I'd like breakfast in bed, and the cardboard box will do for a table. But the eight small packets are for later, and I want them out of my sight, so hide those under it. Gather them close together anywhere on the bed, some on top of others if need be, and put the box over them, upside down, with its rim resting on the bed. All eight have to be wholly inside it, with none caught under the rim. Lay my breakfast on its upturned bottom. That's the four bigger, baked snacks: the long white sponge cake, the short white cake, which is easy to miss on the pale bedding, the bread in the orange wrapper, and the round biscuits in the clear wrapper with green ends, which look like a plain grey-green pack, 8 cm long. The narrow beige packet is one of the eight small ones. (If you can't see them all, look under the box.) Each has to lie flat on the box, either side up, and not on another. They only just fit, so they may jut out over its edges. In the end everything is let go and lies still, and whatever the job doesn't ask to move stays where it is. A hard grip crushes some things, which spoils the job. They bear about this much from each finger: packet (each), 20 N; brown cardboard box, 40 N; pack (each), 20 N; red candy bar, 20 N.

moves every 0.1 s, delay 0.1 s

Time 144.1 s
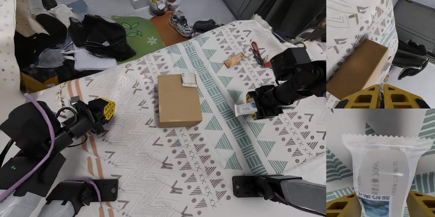C573 R580620285499600500528500404045 L463601286555545571497416555004

R433471494499435500500
R433474495499435499500
R431476495499435499500
R429475495499435499500
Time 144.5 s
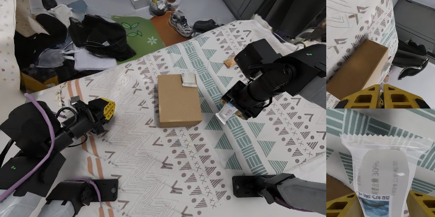C573 R557612284499600500580501440045 L463601286555545571497416555004

R431476495499441499500
R435477495499447499500
R449485494499461499500
R462492494499473498500
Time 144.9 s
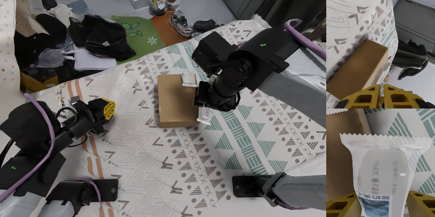C573 R534606284498600501600502490045 L463601286555545571497416555004

R481496494498484498500
R491496496499491499500
R496495497500494500500
R497495498500496500500
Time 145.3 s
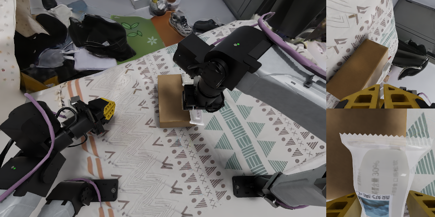C573 R530606283500600498600500501045 L463601286555545571497416555004

R496495499501496501500
R496495499501496501500
R495495499501497501500
R496496500
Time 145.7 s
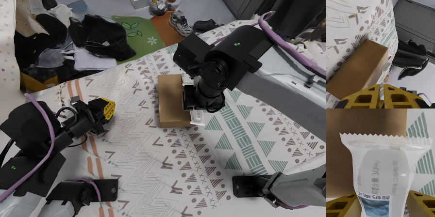C573 R530606283500600498600500503045 L463601286555545571497416555004

R497497500
hold
hold
hold
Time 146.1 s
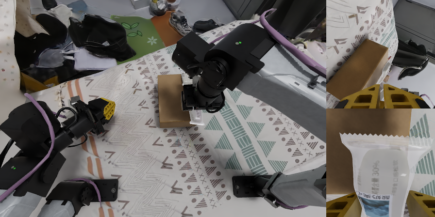C573 R529605283499600499600501504045 L463601286555545571497416555004

hold
R500511505
R499522509
R499530509
R501535507
R501526505
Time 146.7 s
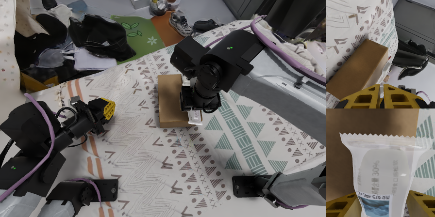C573 R529612283501600498600500505045 L463601286555545571497416555004

R500515505
R500507506501501501514
R501505504501501500510
R503502503
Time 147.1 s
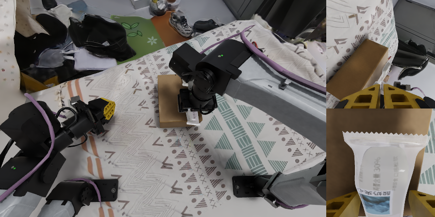C573 R528613284500600499600501505057 L463601286555545571497416555004

R503500503
R505488503
R507476504
R529472511500511500500
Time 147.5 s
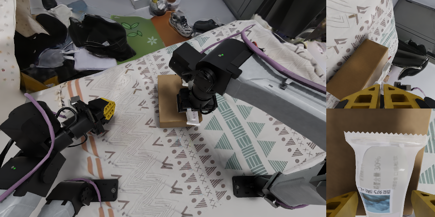C573 R528611285499600499600501506055 L463601286555545571497416555004

R552476516499522499500
R575490518498534498505
R583494518499542499505
R582499517500547500506
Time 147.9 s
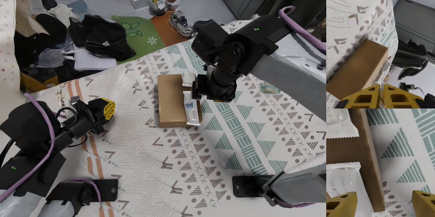C573 R547608292500600498598499478060 L463601286555545571497416555004

R578502520502550500500
R575505522503551500505
R575505523503552500500
R575505524504553500506
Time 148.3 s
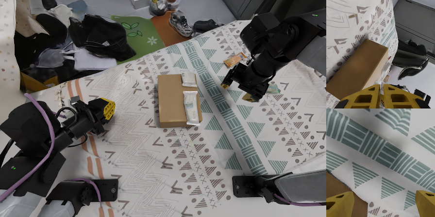C573 R573610299500600496574498433065 L463601286555545571497416555004

R576506524503553500500
R575509525502552499505
R574511527501550499500
R572511527502545499500
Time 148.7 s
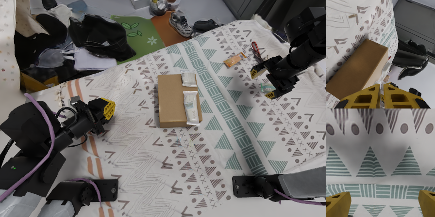C573 R598612307499600498530498405072 L463601286555545571497416555004

R571510525502541499500
R558511519501531499500
R544513514500522499500
R523510506499512500500
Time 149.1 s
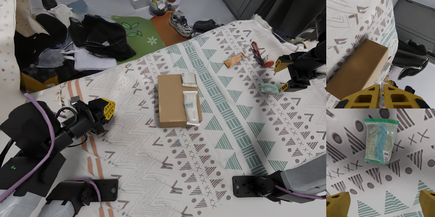C573 R619617314499600500495500400072 L463601286555545571497416555004

R510505503500507500500
R504500501501504499500
R503498502501503499500
R502498501501503499500
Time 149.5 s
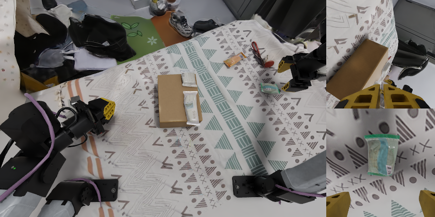C573 R621618315499600499492499400072 L463601286555545571497416555004

R502498500500503499500
R502498501
R502498501
R502499500
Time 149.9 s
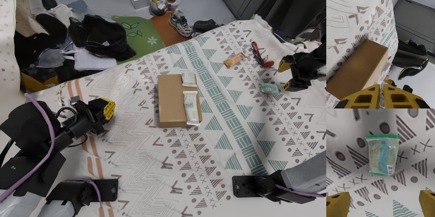C573 R621617315500600500490500401072 L463601286555545571497416555004

R501501498
R500502498
R500502498
R500501498
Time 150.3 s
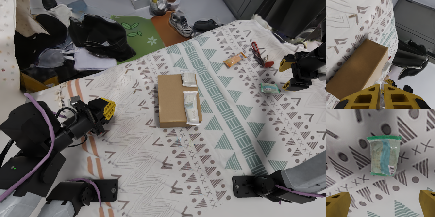C573 R621617315500600500489500401072 L463601286555545571497416555004

R500501498
R501512498500501501500
R503524498500502501500
R504541498500504501500
R506550500501505500500
R507548504502504500500
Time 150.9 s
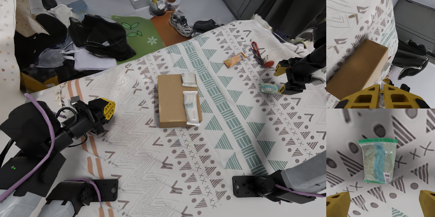C573 R621627313499600497487497401072 L463601286555545571497416555004

R506542507503503500500
R506525509504502499495
R505511507505501499495
R504504505504501500495
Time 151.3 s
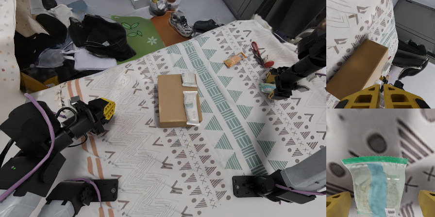C573 R622637314500600498486498401067 L463601286555545571497416555004

R503502502502501500495
R502501500501501500495
R502501500501501500495
R502501500501501500495
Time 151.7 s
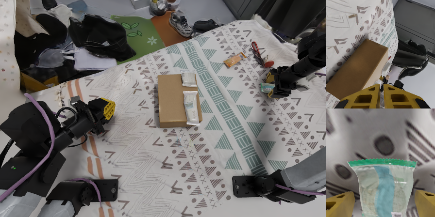C573 R622637314500600499486499401061 L463601286555545571497416555004

R501501499501501501495
R500500499501500501495
R499499500501500501495
R498498501501500501495
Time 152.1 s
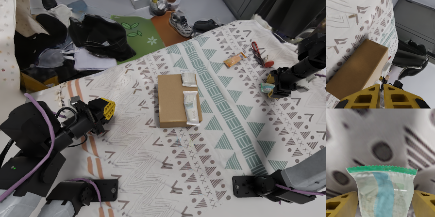C573 R623638314500600499485499401054 L463601286555545571497416555004

R498497501501500500495
R498497501500500500495
R499497500500500500495
R499497500500499500495
